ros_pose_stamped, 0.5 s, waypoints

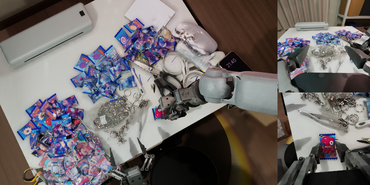R 587 44 12, 12 47 -87, 98 -22 1, 40. L 541 213 146, 95 -15 -27, -15 -99 1, 88. Camera 450 210 1214, 20 -11 -98, -48 -88 0
right_pose: {position: {x: 0.5871, y: 0.0437, z: 0.0117}, orientation: {x: -0.754, y: -0.607, z: -0.200, w: 0.152}}
right_gripper: {position: 0.0398}
left_pose: {position: {x: 0.5413, y: 0.2131, z: 0.1465}, orientation: {x: 0.794, y: -0.058, z: 0.603, w: 0.048}}
left_gripper: {position: 0.0882}

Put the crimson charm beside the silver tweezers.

right_pose: {position: {x: 0.5856, y: 0.0430, z: 0.0201}, orientation: {x: -0.755, y: -0.606, z: -0.198, w: 0.152}}
right_gripper: {position: 0.0325}
